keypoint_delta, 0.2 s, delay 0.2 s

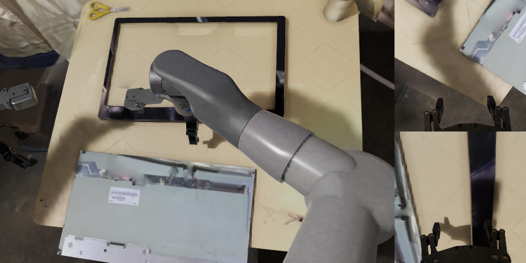R -111 801 272, -1 100 0, 10 0 100, 70. L -497 714 201, 19 98 -3, 49 -12 -86, 70. Camera 857, -13 95 30, 99 13 0

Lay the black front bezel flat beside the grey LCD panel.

R486502523501499500499499500 L498492511508498502500501497
